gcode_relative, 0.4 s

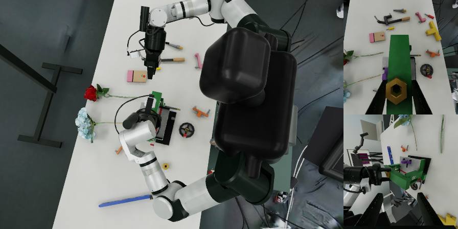R 369 -141 298, -4 79 -61, 5 -61 -79, 69. L 338 36 242, -1 -50 -87, -100 1 1, 46. Camera 198 234 1250, 5 -22 -97, -98 -22 0

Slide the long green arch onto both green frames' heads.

T1 G91 G1 X0.0 Y0.0 Z0.0 A0.0 B0.0 C0.0 S70.6
T2 G91 G1 X-0.2 Y0.0 Z-0.2 A0.0 B0.1 C-0.1 S5.2
